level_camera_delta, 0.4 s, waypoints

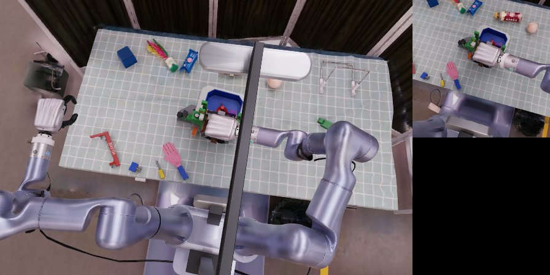R 28 997 289, -24 90 -37, -95 -14 27, 21, tips -27 95 110, -47 112 135, -41 79 80, -55 82 68, -71 77 58. L -438 894 365, 48 76 44, 6 -52 85, 32, tips 10 100 122, 30 122 149, 33 77 94, 46 80 80, 63 78 73. Camera 1177, 0 96 28, 100 0 0

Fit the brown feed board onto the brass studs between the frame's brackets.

R498508498514500496479t500500500i500500500m500500500 L500500500500500500506t500501499i500499500l500500500
